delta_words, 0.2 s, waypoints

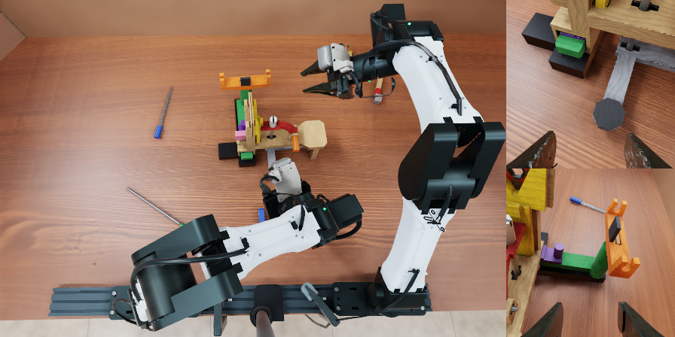R 120 595 397, -88 47 4, -9 -25 97, 38. L 51 705 191, -30 67 68, 92 2 39, 45. Camera 787, 0 95 31, 100 0 0

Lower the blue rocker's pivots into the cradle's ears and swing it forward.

R right 28 down 5 away 28 tipaway 2 cw 6 tipleft 10 open 1 L left 10 down 14 near 19 tipnear 16 cw 6 tipright 2 open 1
